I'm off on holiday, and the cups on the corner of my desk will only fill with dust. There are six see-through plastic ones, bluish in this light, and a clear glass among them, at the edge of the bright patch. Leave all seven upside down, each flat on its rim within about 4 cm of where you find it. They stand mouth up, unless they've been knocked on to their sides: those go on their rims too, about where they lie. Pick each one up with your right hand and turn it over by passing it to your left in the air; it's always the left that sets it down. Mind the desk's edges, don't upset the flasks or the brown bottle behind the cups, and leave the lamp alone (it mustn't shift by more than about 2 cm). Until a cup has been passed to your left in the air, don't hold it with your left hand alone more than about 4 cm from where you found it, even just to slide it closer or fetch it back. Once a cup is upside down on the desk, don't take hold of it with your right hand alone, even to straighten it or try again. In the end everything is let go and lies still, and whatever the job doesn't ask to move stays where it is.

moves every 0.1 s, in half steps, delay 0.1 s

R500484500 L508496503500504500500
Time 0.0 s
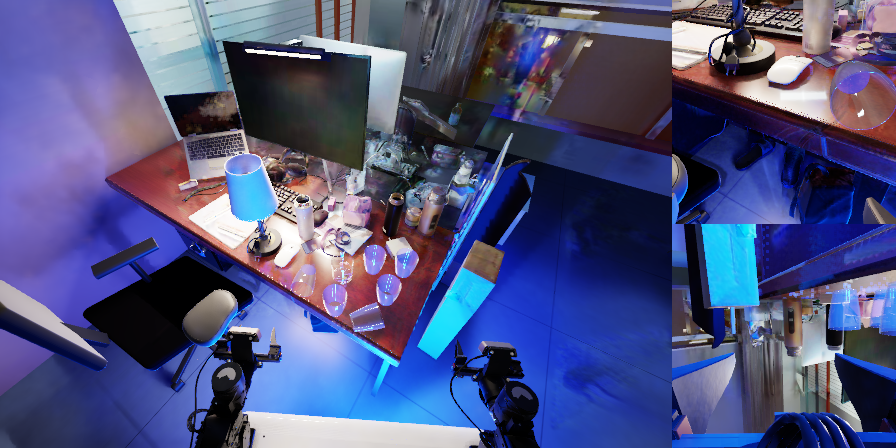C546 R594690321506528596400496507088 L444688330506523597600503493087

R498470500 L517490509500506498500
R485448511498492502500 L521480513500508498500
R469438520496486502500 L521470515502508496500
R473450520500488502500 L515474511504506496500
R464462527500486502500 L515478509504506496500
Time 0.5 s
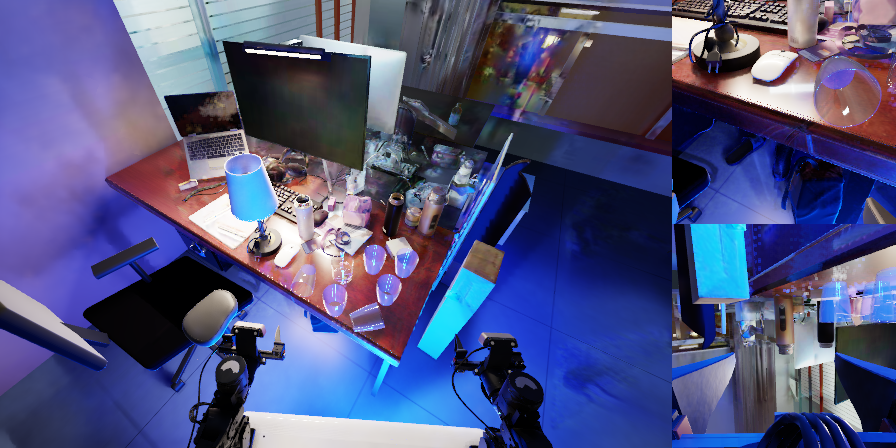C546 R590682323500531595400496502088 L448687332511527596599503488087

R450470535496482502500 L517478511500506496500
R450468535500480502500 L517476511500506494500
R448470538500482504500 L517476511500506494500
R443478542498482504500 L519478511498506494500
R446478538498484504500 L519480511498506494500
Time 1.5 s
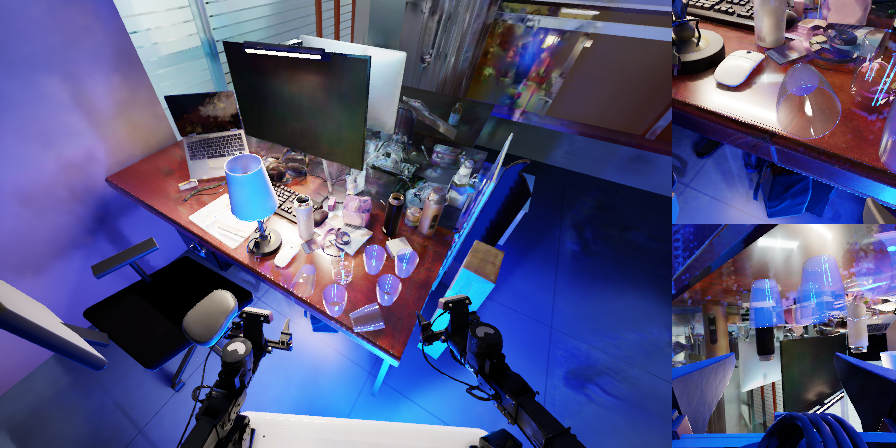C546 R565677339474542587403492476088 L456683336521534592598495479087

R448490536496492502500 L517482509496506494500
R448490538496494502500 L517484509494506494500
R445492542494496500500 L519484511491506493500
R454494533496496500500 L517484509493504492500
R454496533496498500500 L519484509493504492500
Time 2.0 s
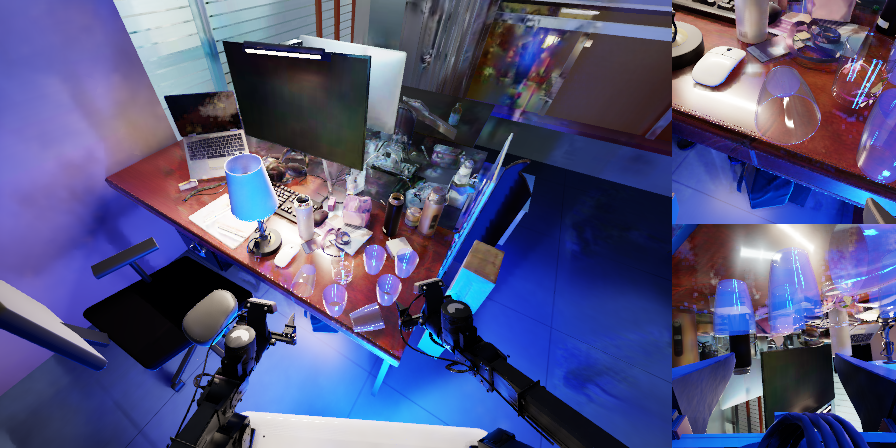C546 R552677347468548582405490469088 L460680339527538588596489476087

R447498540492498501500 L521484509491506493500
R458496529494498500500 L517484507494504494500
R460500529494498498500 L519486507494504494500
R450502535492498497500 L521484511489506493500
R443504540490498497500 L523478514489506491500
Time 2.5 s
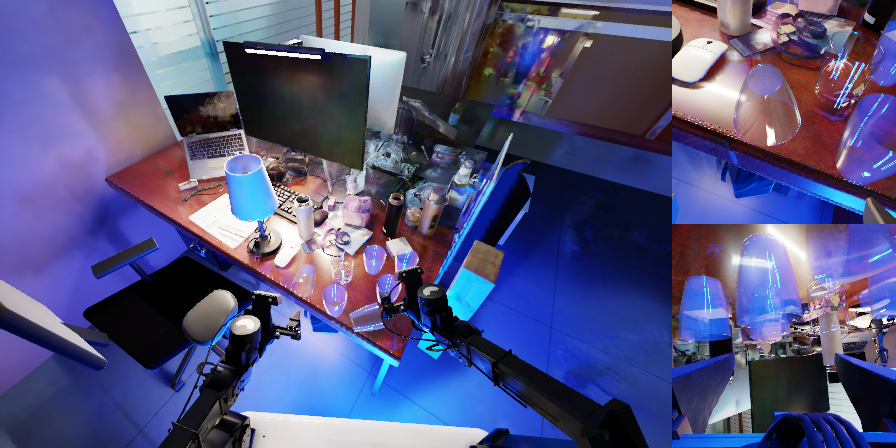C546 R541678355467553578406490467088 L464678341531544584595483473087

R444504538490500497500 L525480512487506491500
R448504536490502495500 L525482510487506491500
R450506533488504495500 L525482510487506493500
R454506531490504495500 L525482510487506493500
R458506529490504495500 L525482510487504491500
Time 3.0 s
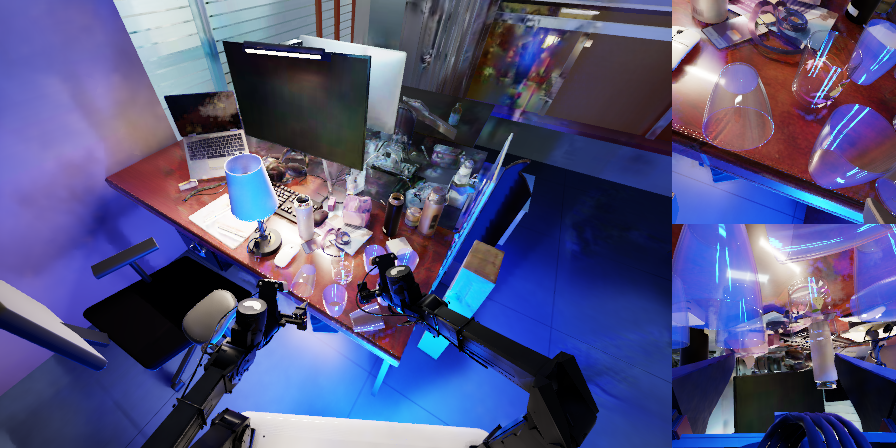C546 R527679364468561573406491467088 L470675344538550578593475471087

R460506527489504493500 L527482510487504491500
R464504527489506493500 L527482510487504491500
R467506522489506493500 L525482510485504493500
R469506520489506493500 L525482510485504493500
R471504518491506493500 L525482510485504493500
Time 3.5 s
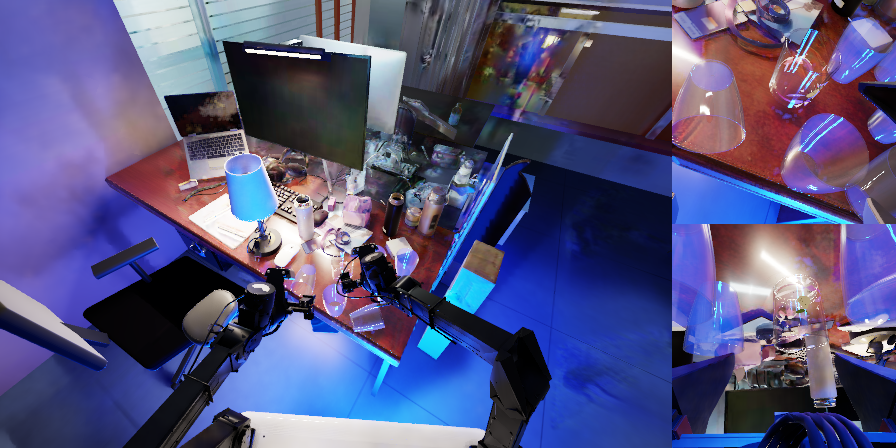C546 R517681371474568568405493470088 L475671347543557571590467472087

R475504518491508491500 L525482510485504491500
R479504515491508491500 L525482508485504493500
R483504513491506493500 L525484508487504493500
R490502507496504494500 L516488503492502495500
R492502507496504494500 L512490503494502496500
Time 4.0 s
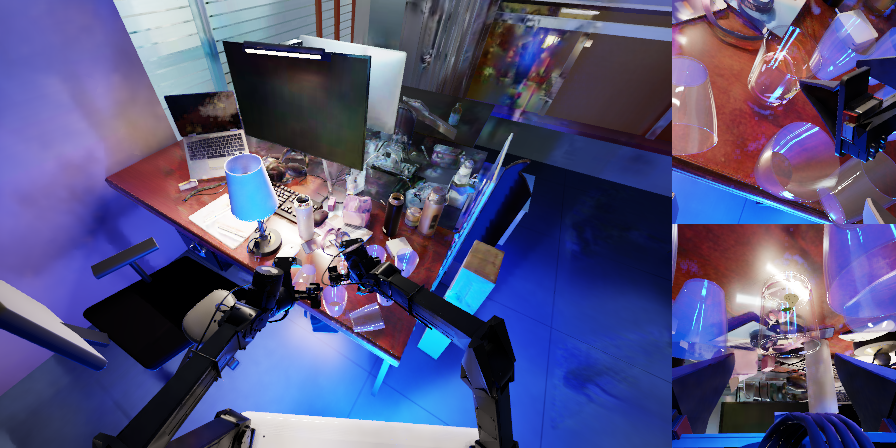C546 R510683375480574565403497474088 L481668350547562563588460474087

R490500507498504496500 L512488503494502496500
R492500507498504496500 L512488503496502496500
R492498507498504496500 L512488503496502496500
R492498507498504496500 L512488505496502496500
R496498502 L510488503
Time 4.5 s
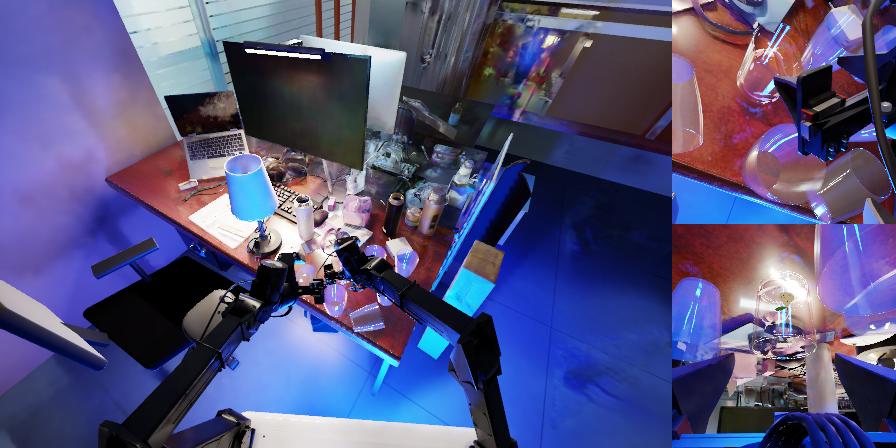C546 R508683377484576563403499476088 L483667351549564560587457475087

R496498502 L508490501498502498500
R494498506 L510490501
R496496504 L508490501
L502492500
R500494500 L500494500
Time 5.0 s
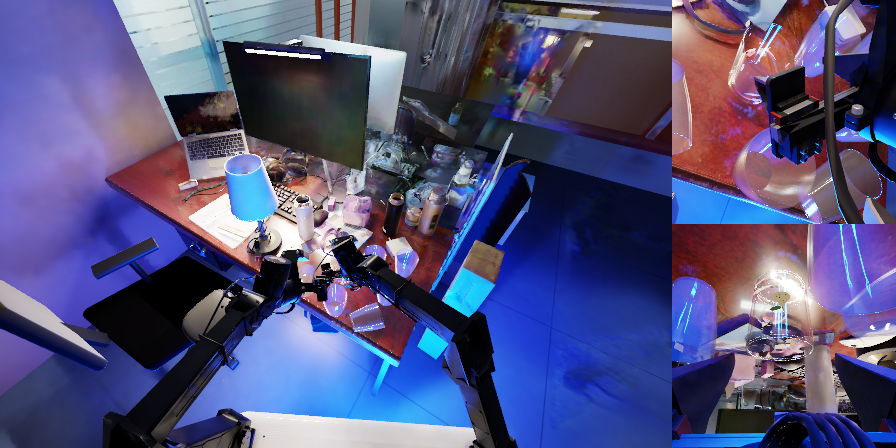C546 R506684378484577562403500476088 L485666351550564558586456475087

R500494502 L500494500
R502496502 L500494500
L498494500
L498494500
L500496500
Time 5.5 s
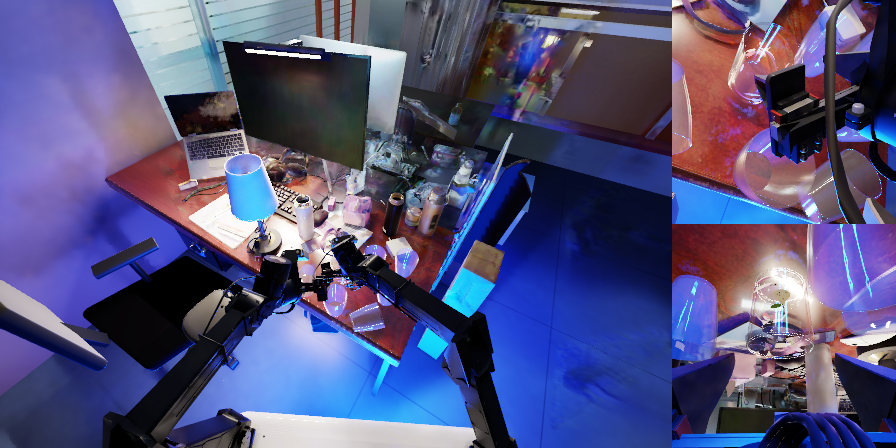C546 R507684378485576563403500477088 L485666351550564558586456475087

L500496500
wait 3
R499508508
R499516516
R498524524
R494528528
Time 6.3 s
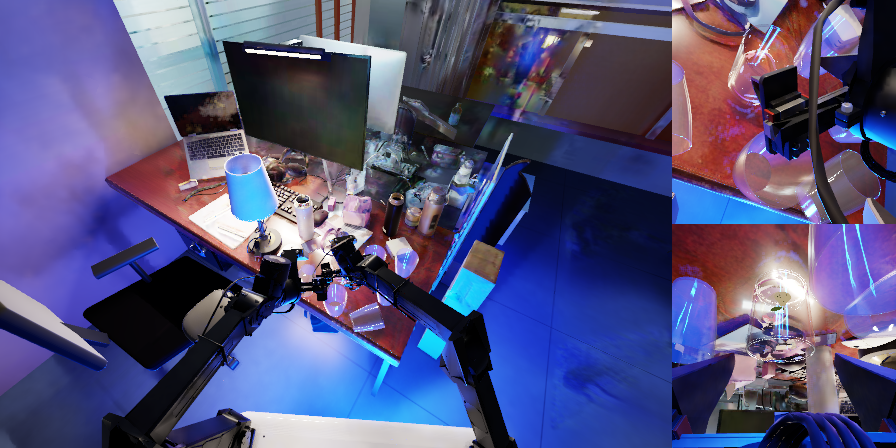C546 R506686379486577563403500477088 L485665351550564558586456475087

R492526529500500500500
R492524529
R492522523
R491522519
R493512513
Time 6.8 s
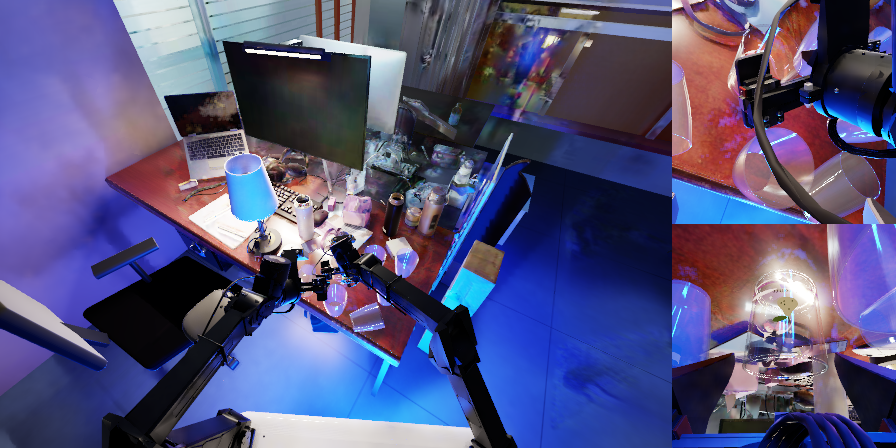C546 R506692386487577563402501479088 L485665351550564558586456474087

R493508513
R493506513
R493510511
R495510510
R493508513
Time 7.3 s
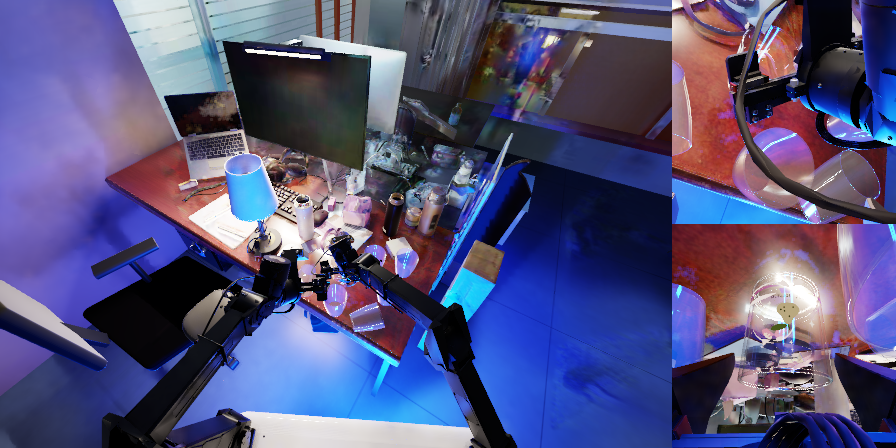C546 R506695388488577562402501479088 L485665351550564558586456474087

R493504511
R495506508
R493506509
R494504506
R494500504
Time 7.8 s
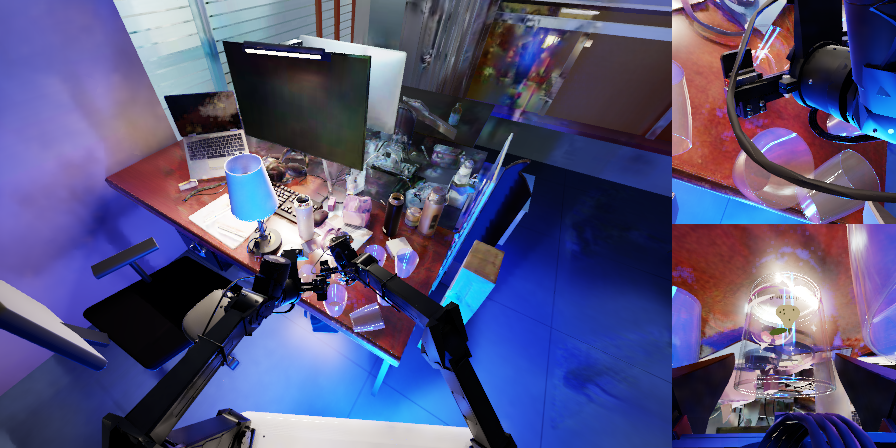C546 R505697390488577562402501479088 L485665351550564558586456474087

R494498502
R496500502
R496500502
R496500502
hold
hold
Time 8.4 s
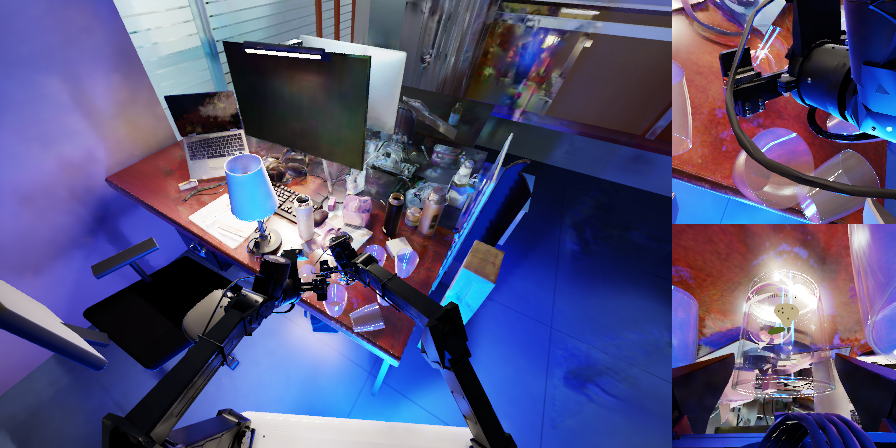C546 R505697390487577563402501478088 L485665351550564558586456474087

hold
hold
R500502500500500500462
R500502500500500500462
R500502498500500500475
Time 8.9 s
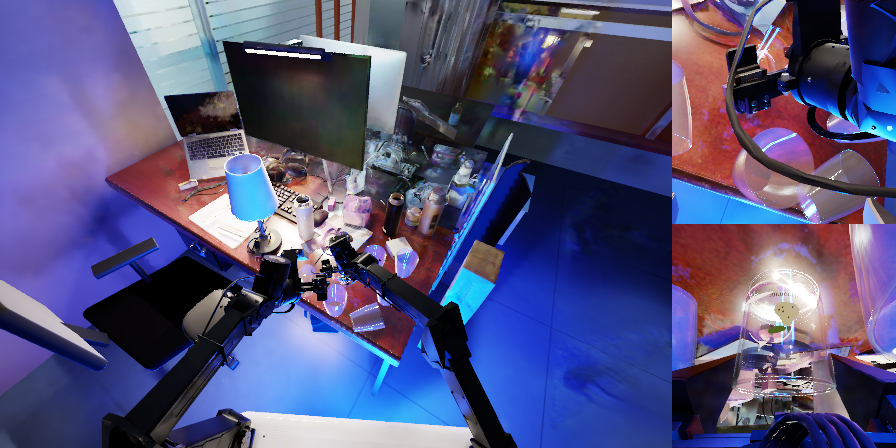C546 R505697390486577563402500478076 L485665351550564558586456474087

R500502498500500500475
R500502498500500500475
R502488498 L504498502500502498500
R500476496498500502490 L508496505500502496500
R502454496499504512490 L511496507499500490500
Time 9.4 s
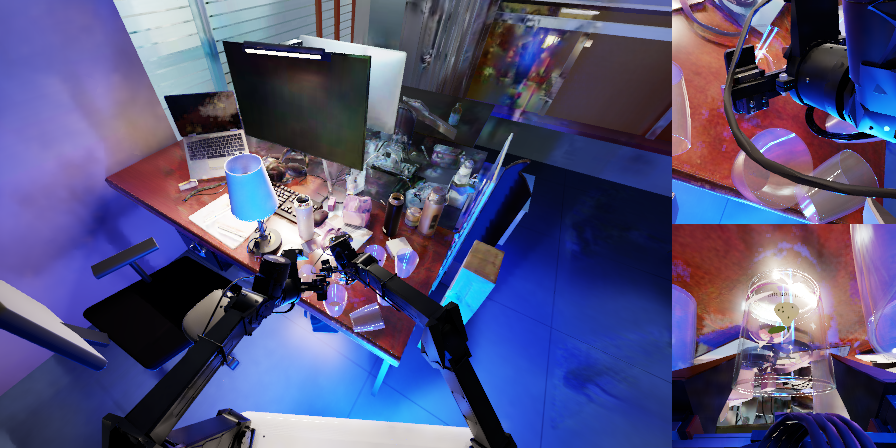C546 R505697390486577562403500478076 L485665351551564558586456474087

R502430498504508524490 L513496507499496486500
R504412498508514536490 L513496507499494482500
R502400500513516543490 L512500505497494480500
R500406498513516549490 L512496505496494476500
R502414494511516549490 L511494507498492472500
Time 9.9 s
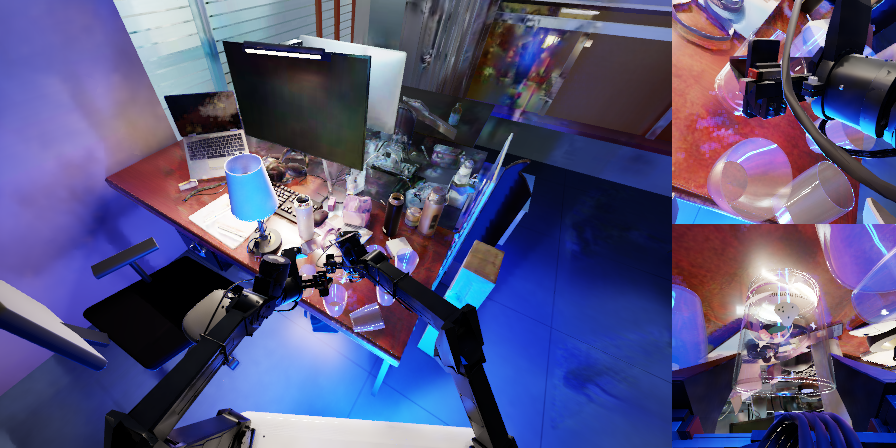C546 R506687387477575562403482485076 L488664353556558559581445478087

R503418490511516549490 L513494507498492466500
R503416490513514551490 L513494507498492464500
R505416488514512553490 L513492507495494462500
R505418486512512553490 L513488507495496460500
R505422486512512553490 L515488507495496460500
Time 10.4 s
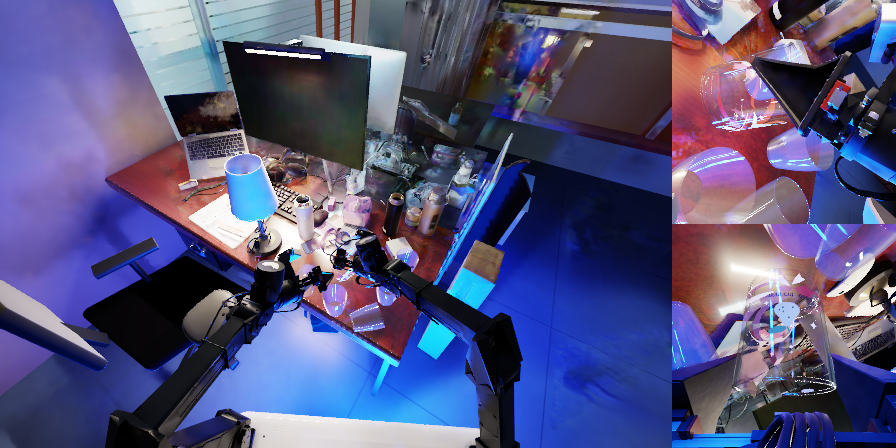C546 R510678381461564566412452495076 L490663354566544561565425485087

R505424486512510553490 L514490505495498460500
R505426484510506553490 L513490507493500462500
R505428486510506553490 L513492507493502462500
R505430486510504553490 L514492505493502462500
R505432486512502553490 L514492505494504464500
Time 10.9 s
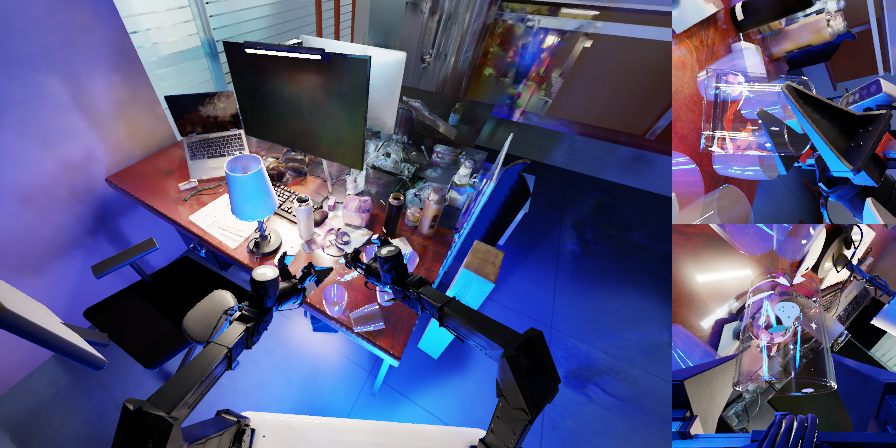C546 R514671374446547570436423502076 L493662356576525560537408491087

R503432484510500553490 L512490505492506464500
R503432486510500553490 L512490505492508466500
R501432486511498551490 L512490503492510470500
R503436488511496549490 L512492503494510472500
R500440494510496535490 L508494501497506482500
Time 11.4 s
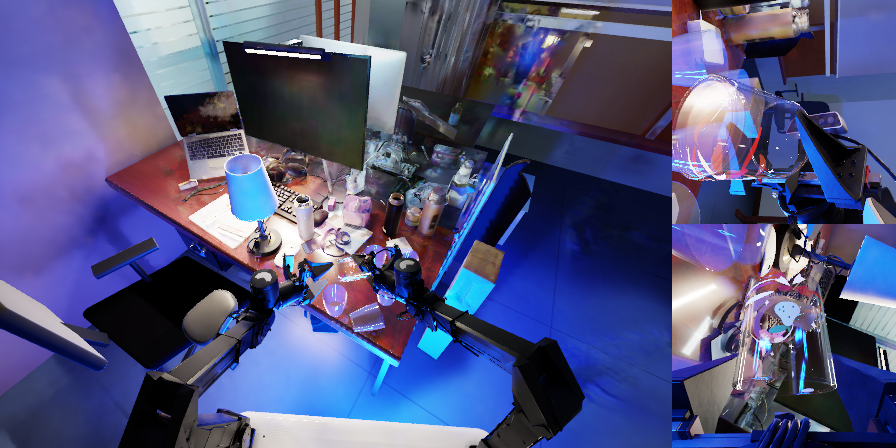C546 R516667370436530570462408504076 L496660357583510555515401496087

R500442494510496533490 L506496502497506486500
R501444492511496537490 L508496501497506488500
R499448492512494531490 L506498502495506490500
R500448494512494533490 L508496501497506490500
R502448494510492535490 L508496503497506490500
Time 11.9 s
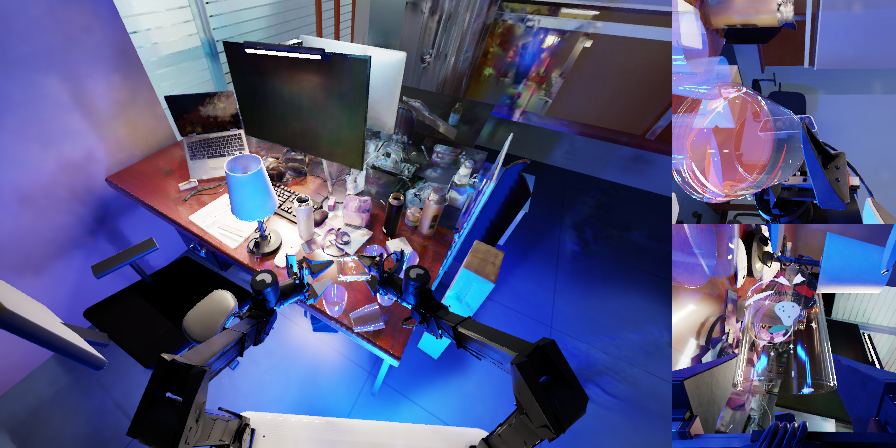C546 R517664368429515569484401504076 L498660358586503551504400500087

R501452492510492531490 L510494505499506492500
R501458492510494525490 L510492505500504496500
R500460496509496517490 L508494501
R498464498511498511490 L504500500
R498466500511498507490 L502504500
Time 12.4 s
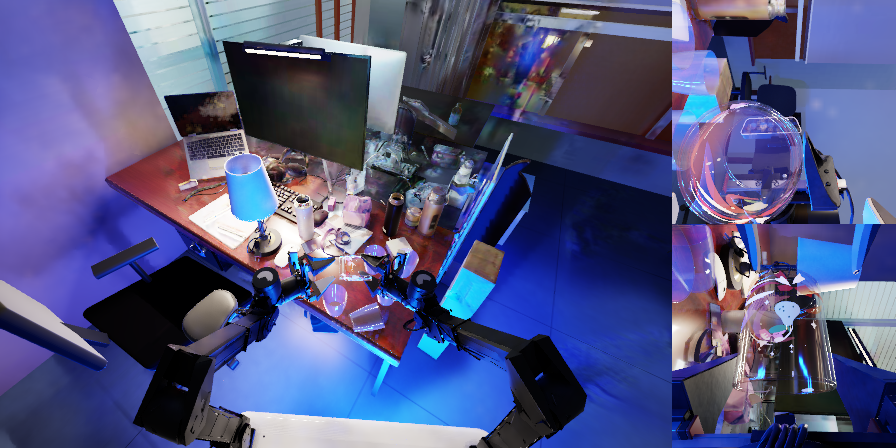C546 R518662367426506566496400505076 L499658359587500549500400501087

R498466500511500507490
R498468500510500505490
R500468502510500505490
R500472502508500505490
R500478502506500504490
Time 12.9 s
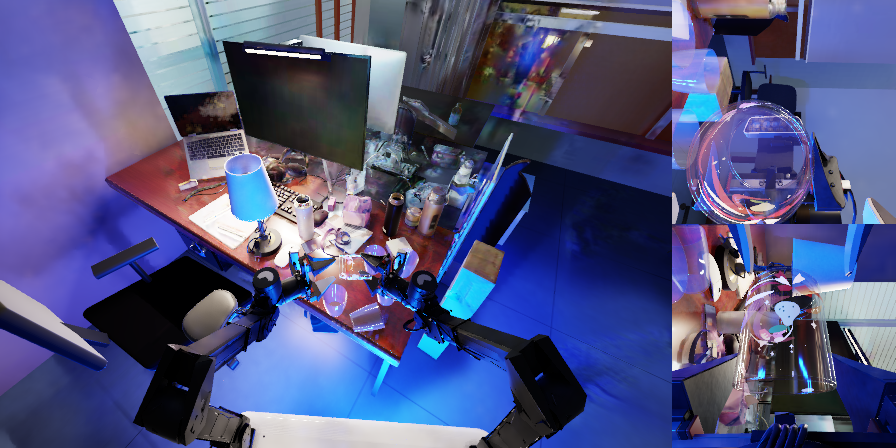C546 R518660366425503566498400503076 L500658359588501548500400501087

R500484500
R500492500
R500494500
hold
hold
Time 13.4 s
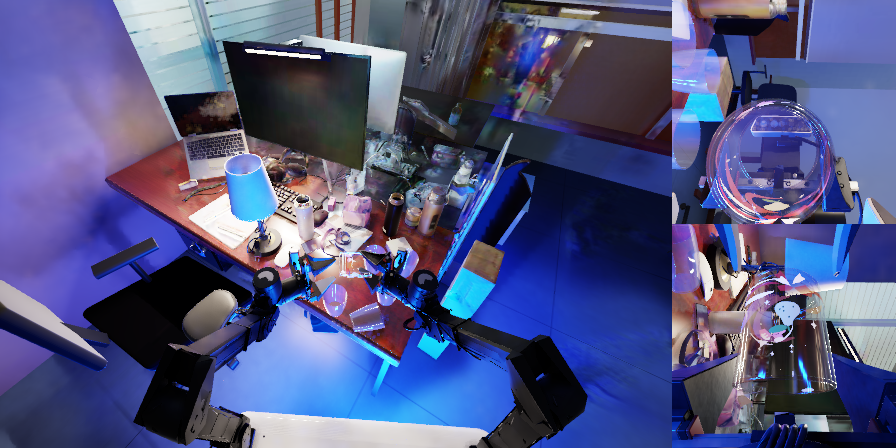C546 R518658367425501566499400501076 L500659359588501548500400501087

hold
L510500505
L521502511
L529500516502500496500
L529496518
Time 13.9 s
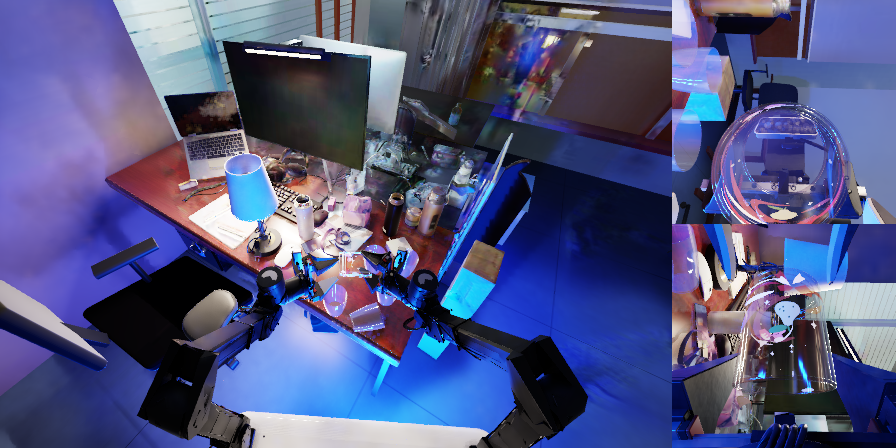C546 R518658367425501566499400501076 L503660360588501548500400502087

L529492518
L525490516
L515494511
L513496509
L513494509
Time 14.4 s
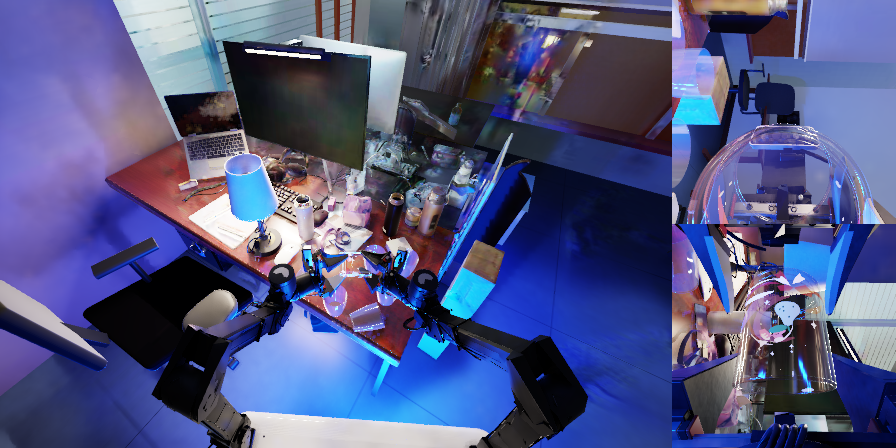C546 R518658367425501566499400500076 L508660363588500548499400501087

L511494509
L511496509
L513496509
L509496507
L506496506
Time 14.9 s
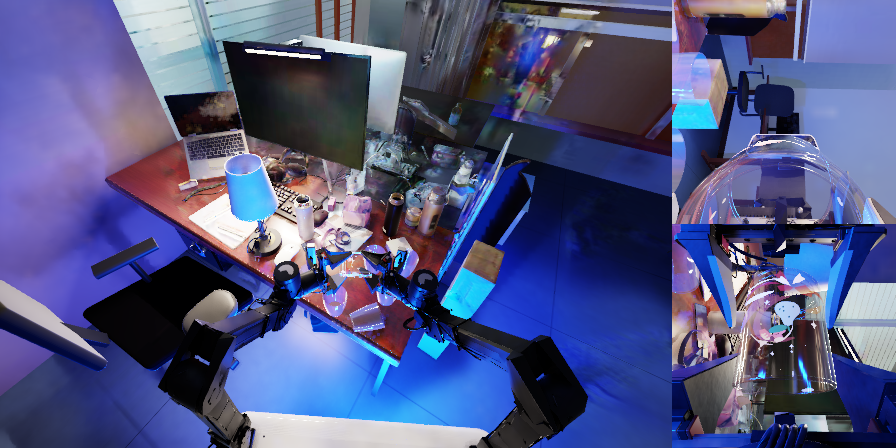C546 R518658367425501566499400501076 L511659364588499548499400501087

L508498505
L506498506
L502498504
hold
hold
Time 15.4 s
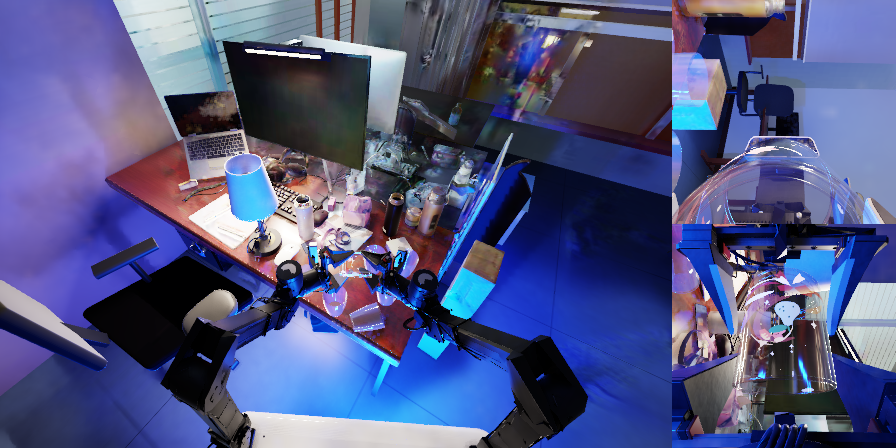C546 R518658367425501566499400501076 L512659365588499548499400500087

L500500502500498498460
L500500500500498498460
L500500500500498500471
L500500500500500500473
L500500500500500500473
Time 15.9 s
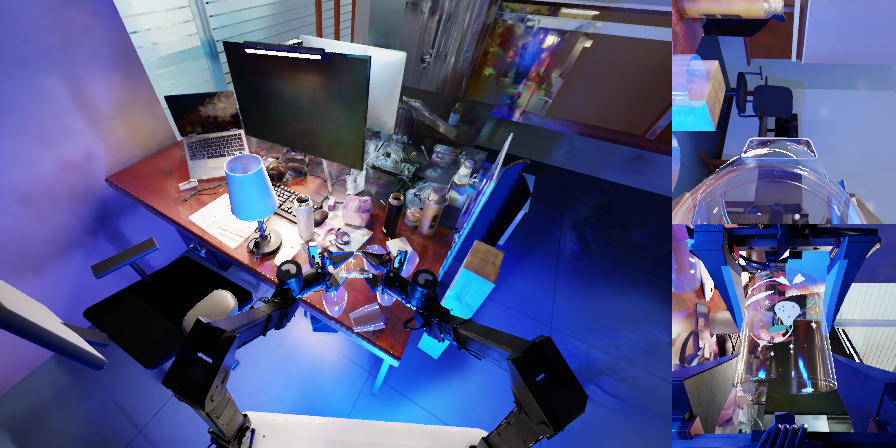C546 R518658367425502566499400501076 L512659365587499549498400500073

L498500500500500500473
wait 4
R500498500500500502514
R502498498500500502513
R507500491502500500510 L500500502
R513508487 L500500504500498502490
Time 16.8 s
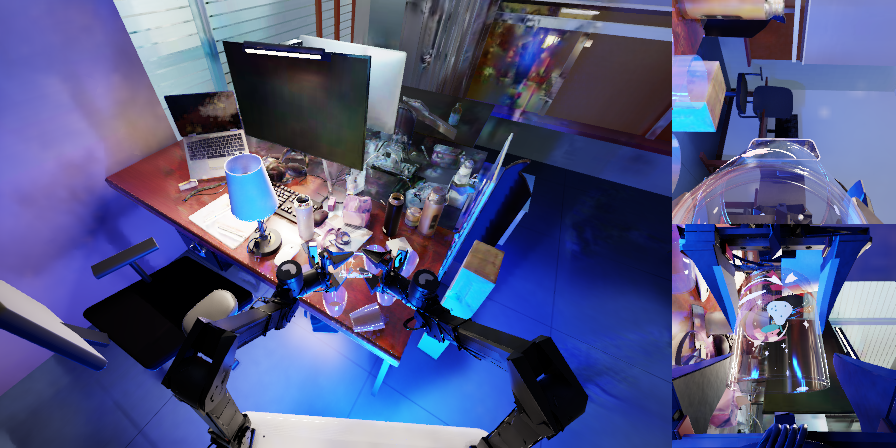C546 R518657367425500566501400500087 L512659365587499548498400501073

R519510483498502498500 L493500517503492510490
R519512481 L484502533505484518490
R519514479498502498500 L473506548510478527490
R519518479496502496500 L468512554512472535490
R519520481490504497500 L466518554513472539490
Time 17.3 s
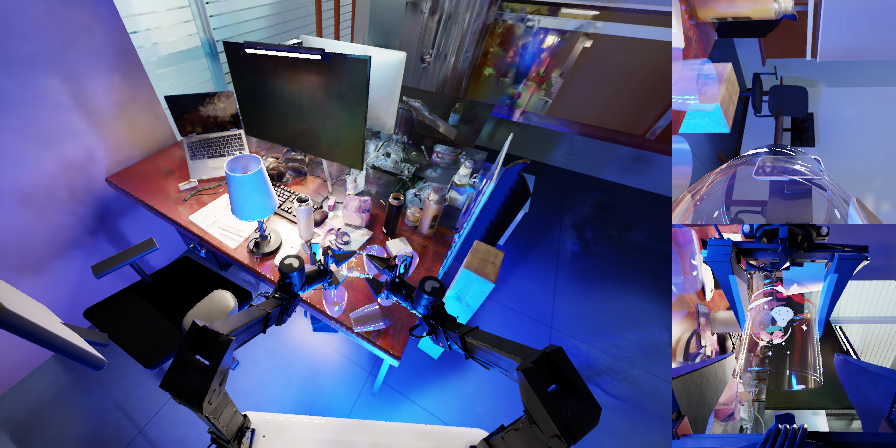C546 R521658362426500567501400501088 L512660368586507550509400498073

R517522483484506495500 L471520546513478541490
R515538485473508492500 L480514535513490539490
R515562485463508488500 L488500533517496537490
R511570483455510487500 L488504531515498539490
R511568481451510485500 L488510529513498541490
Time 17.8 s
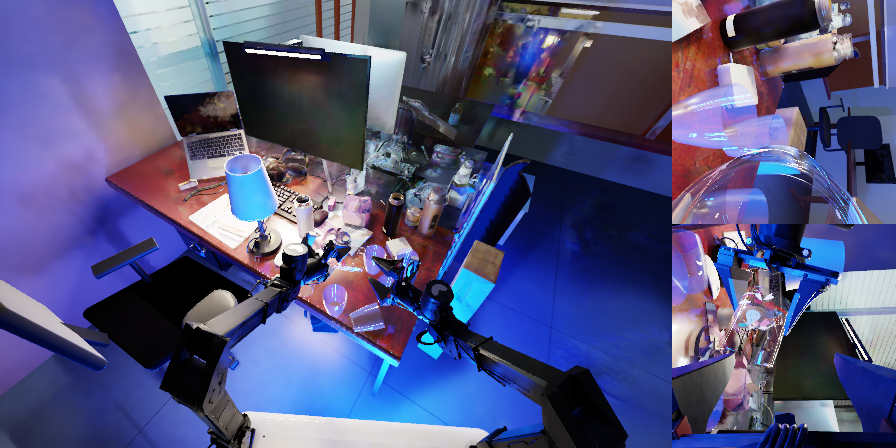C546 R524657358429506570501400510088 L507666377573530561541409496073

R511568481449512483500 L490514525513500541490
R511568481447514482500 L492514523513504541490
R511570481446514478500 L494514522511508541490
R513570479446514476500 L495514520511510543490
R514570477448514475500 L495516518511512543490
